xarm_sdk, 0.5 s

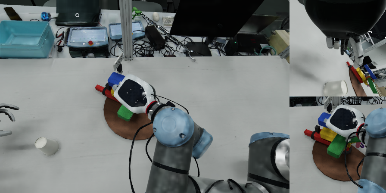R 530 -13 261, 22 16 -96, 69 67 27, 97, tips -27 83 201, -24 194 199, -52 159 185, -19 106 114, -62 116 85. L 456 478 201, 18 -98 -7, -95 -19 23, 105, tips -65 -77 185, -59 -197 189, -84 -159 173, -37 -102 119, -79 -117 77. Camera 186 -29 844, 50 -7 -86, -6 -100 5
right.set_servo_cartesian([530.3, -13.0, 261.2, 164.5, 2.2, 133.5])
right.set_gripper_position(786)
right.move_thumb(-27.2, 83.0, 200.9)
right.move_index(-24.1, 193.8, 198.6)
right.move_middle(-51.5, 159.3, 185.0)
right.move_ring(-18.6, 106.0, 114.0)
right.move_little(-62.2, 116.1, 84.8)
left.set_servo_cartesian([456.2, 477.6, 200.7, 106.0, -76.1, -5.1])
left.set_gripper_position(850)
left.move_thumb(-64.6, -77.2, 185.3)
left.move_index(-59.3, -196.7, 188.7)
left.move_middle(-83.7, -159.0, 172.9)
left.move_ring(-37.1, -101.9, 119.2)
left.move_little(-79.5, -117.0, 76.9)

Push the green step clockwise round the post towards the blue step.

right.set_servo_cartesian([506.8, -0.6, 242.1, 164.9, 6.9, 135.3])
right.set_gripper_position(850)
right.move_thumb(-27.3, 83.4, 200.8)
right.move_index(-24.3, 193.3, 198.6)
right.move_middle(-51.5, 159.2, 184.9)
right.move_ring(-18.5, 106.1, 113.8)
left.set_servo_cartesian([456.3, 477.7, 200.7, 106.2, -76.1, -5.3])
left.set_gripper_position(848)
left.move_thumb(-64.7, -77.9, 185.2)
left.move_index(-59.2, -196.9, 188.7)
left.move_ring(-36.8, -102.0, 118.9)
